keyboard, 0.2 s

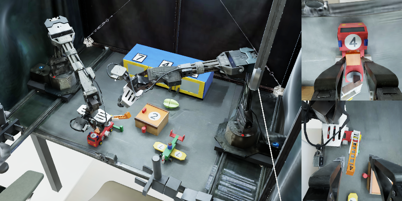R -112 836 904, -55 78 30, 38 -8 92, 42. L -230 1018 911, 0 100 0, -89 0 46, 25. Camera 1076, 0 68 73, 100 0 0

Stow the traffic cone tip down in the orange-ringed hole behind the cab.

L> r1 x25
